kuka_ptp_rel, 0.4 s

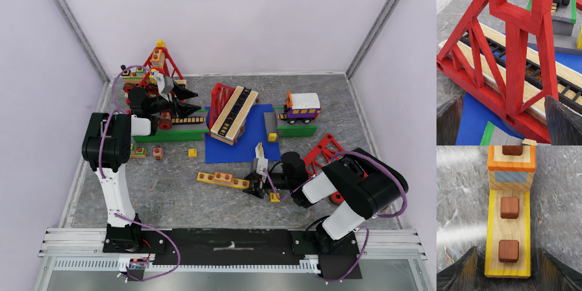R joints 28 97 12 54 -47 -23, 195 -66 18, 16 93 -35, 99 -17 -1, 44. L joints -3 123 66 74 71 -15, 464 114 165, 25 -96 9, -97 -25 0, 60. Camera -110 4 850, 49 3 -87, 1 -100 -3

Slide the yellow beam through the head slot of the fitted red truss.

R: PTP_REL {A1 0.17, A2 -0.06, A3 -0.28, A4 0.23, A5 0.01, A6 0.03}
R: GRIP(41.7)
L: GRIP(60.5)
